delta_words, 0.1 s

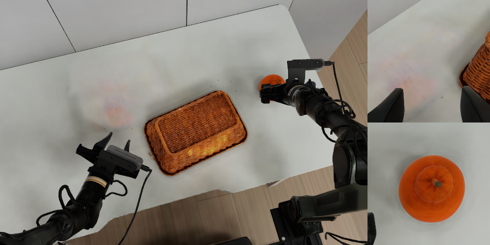R 291 905 417, -2 84 54, 100 0 4, 99. L -175 864 246, 23 43 87, 90 25 -36, 44. Camera 1013, 0 95 33, 100 0 0

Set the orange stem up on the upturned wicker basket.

R away 1 tipaway 0 open 1 L down 2 near 2 tipnear 1 close 1
